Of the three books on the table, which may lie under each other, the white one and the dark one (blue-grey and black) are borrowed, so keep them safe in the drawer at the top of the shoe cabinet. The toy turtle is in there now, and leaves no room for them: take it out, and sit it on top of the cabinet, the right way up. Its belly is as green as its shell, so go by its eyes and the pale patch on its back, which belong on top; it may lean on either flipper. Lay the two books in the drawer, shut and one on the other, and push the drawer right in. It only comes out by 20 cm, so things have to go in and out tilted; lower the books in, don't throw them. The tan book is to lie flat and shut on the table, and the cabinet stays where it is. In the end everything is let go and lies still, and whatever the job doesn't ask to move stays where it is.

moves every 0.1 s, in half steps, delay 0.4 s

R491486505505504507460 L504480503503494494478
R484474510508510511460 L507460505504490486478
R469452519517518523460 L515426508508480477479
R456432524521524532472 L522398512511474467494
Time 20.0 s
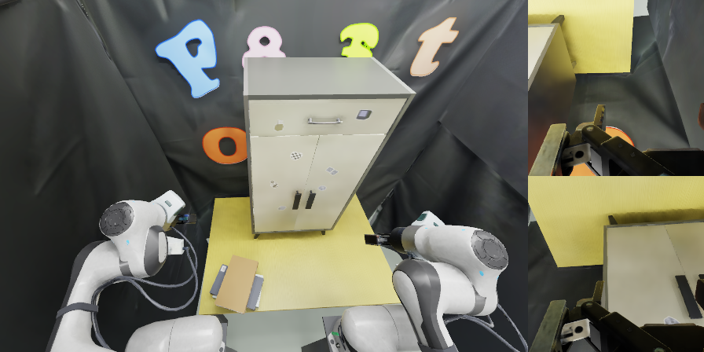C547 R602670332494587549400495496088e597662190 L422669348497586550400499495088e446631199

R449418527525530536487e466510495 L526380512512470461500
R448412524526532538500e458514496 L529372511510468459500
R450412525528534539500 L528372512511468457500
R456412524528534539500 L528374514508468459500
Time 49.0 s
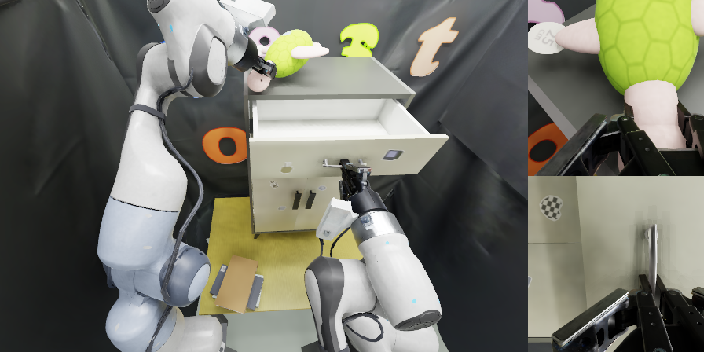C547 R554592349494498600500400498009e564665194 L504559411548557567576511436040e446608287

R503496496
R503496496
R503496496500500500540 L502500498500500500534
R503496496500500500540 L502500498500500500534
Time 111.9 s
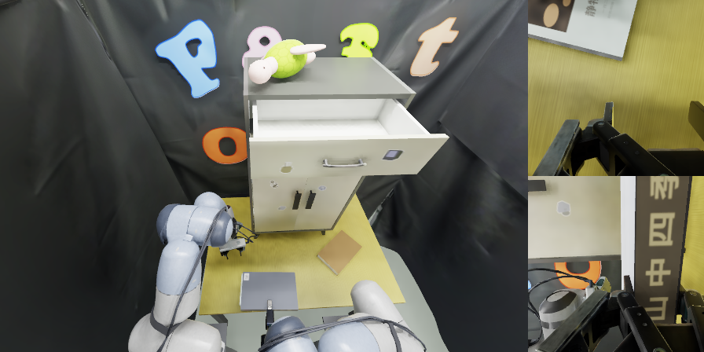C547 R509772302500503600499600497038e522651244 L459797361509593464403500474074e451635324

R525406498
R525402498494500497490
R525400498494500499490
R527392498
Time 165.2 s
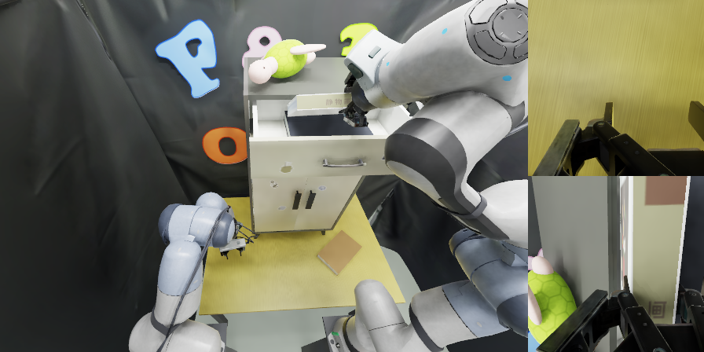C547 R553566377496562579505579439038e626611283 L459797362509593464403499474074e452635324

R507508509499504506490
R505508507501504506490
R506504503501502506490
R507502497501502506490
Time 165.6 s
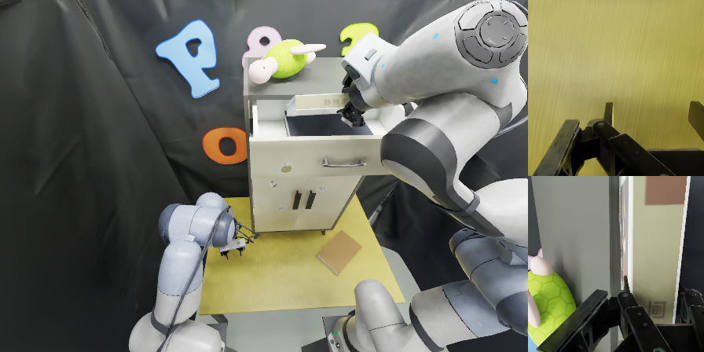C547 R553568380495561579506579439038e626612283 L459797362509593464403499474074e452635324

R507498495501504506490
R509498495499504506490
R507498495499504504490
R507498495
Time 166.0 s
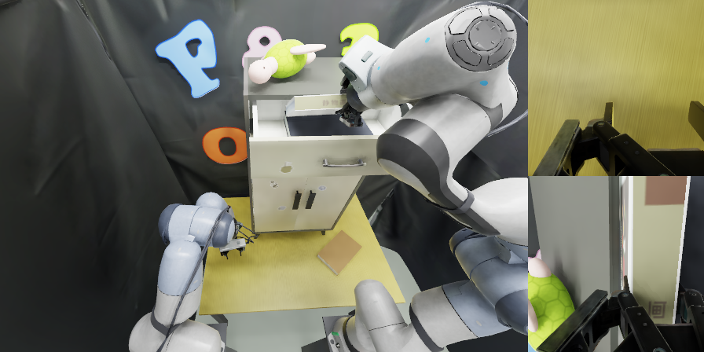C547 R552569381495561579506579439038e627612283 L459797362509593464403499474074e452635324

R507498495
R505498495
R503498494
R503500494
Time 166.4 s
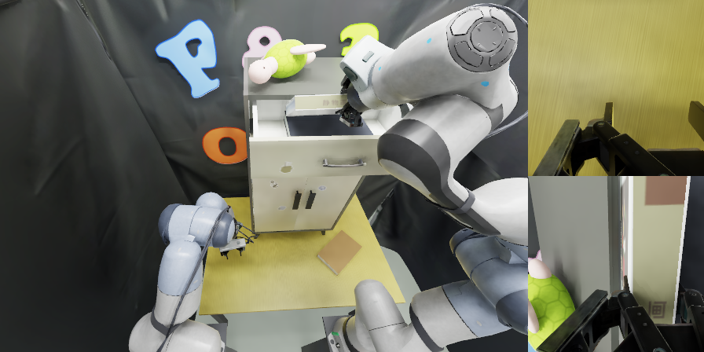C547 R553569381495561579504579439038e627612283 L459797362509593464403499474074e452635324

R503500496
R504502499
hold
hold
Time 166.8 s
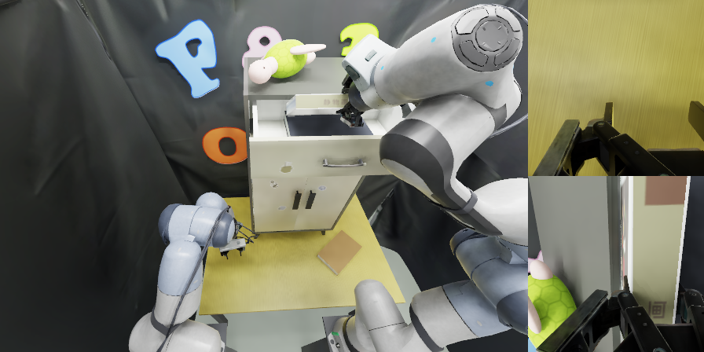C547 R553569381494561579503579439038e627612283 L459797361509593464403499474074e452635324

hold
hold
hold
R500498500500500500540
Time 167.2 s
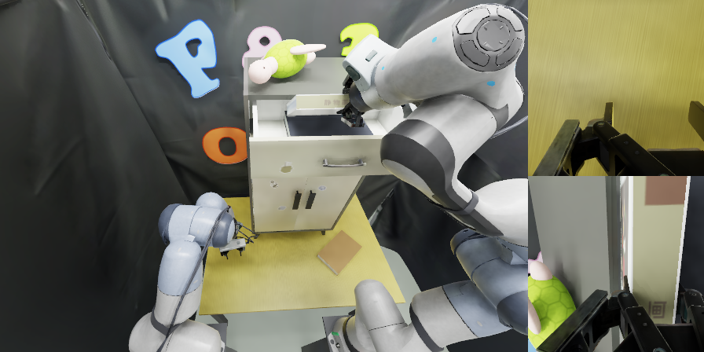C547 R553569380495561579503579439038e627612283 L459797361509593464403499474074e452635324

R500498500500500500540
R500498500500500500540
R500498502500500500540
R501510508492500499531
R500522516484500498519
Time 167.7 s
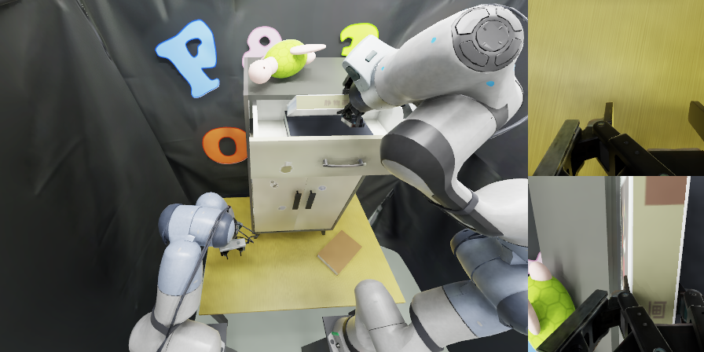C547 R553569380495562579503579439041e627612283 L459797361509593464403499474074e452635324

R499534520476500498507
R495544519470498497500
R491546521466498495500
R485546518464498495500
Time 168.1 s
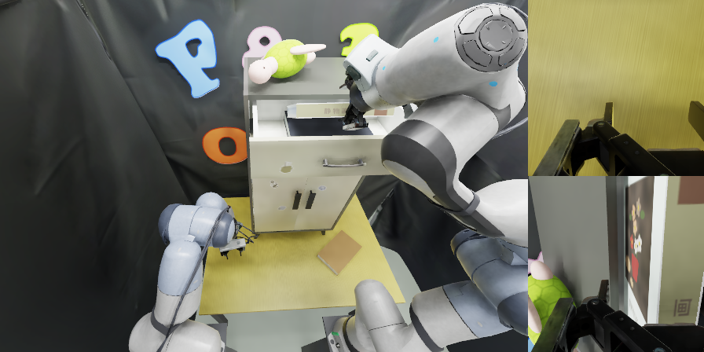C547 R554569380495562579503579439084e627612283 L459797361509593464403499474074e452635324

R483542516464498495500
R484538512466496495500
R485536508466496495500
R487534506466496495500
